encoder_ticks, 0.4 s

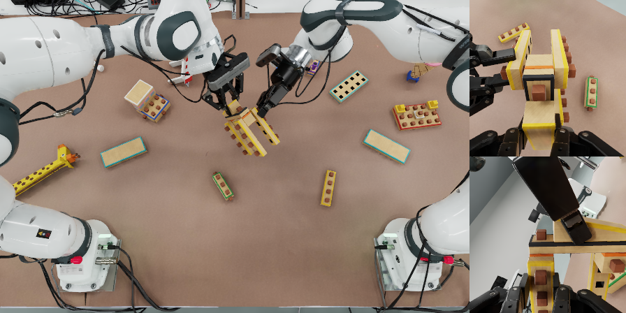R joints 0 39 35 -99 52 89 -69, 330 -39 271, -82 56 -12, 36 34 -87, 31. L joints -13 15 -33 -108 -23 116 105, 357 40 261, -38 -32 -87, -65 76 0, 32. Camera -89 23 1038, 35 1 -94, 0 -100 -1
2047,2496,2450,927,2645,3057,1263,31,1905,2213,1667,821,1786,3364,3245,32

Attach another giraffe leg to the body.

2049,2498,2454,926,2647,3058,1263,0,1901,2229,1667,837,1787,3366,3236,0
